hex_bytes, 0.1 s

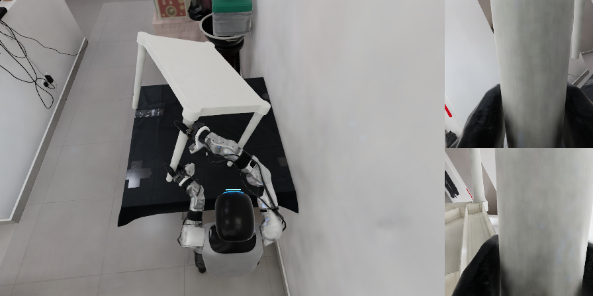R -153 682 564, -76 3 65, -61 -38 -70, 40. L -237 905 507, -70 -28 65, 54 39 75, 31. Camera 1159, -1 84 55, 100 1 0

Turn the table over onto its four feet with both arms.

8B986F83B7E2839772FFF7498197D18257C9783FFF
